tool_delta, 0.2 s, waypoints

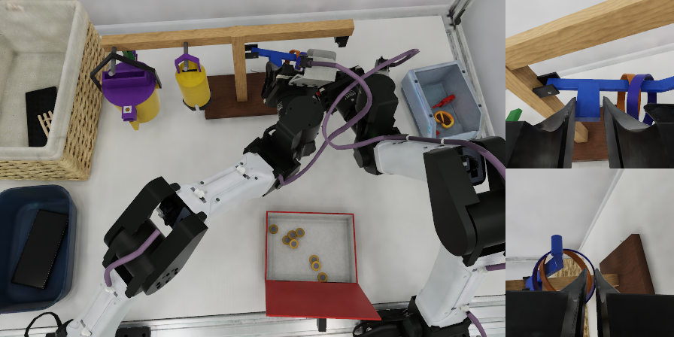R 115 697 451, -37 24 90, 31 94 -12, 5. L 44 631 432, -9 -1 100, 94 33 9, 25. Camera 811, -1 94 33, 100 1 0

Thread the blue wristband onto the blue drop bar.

R502507503497504500515 L500500500500500500475
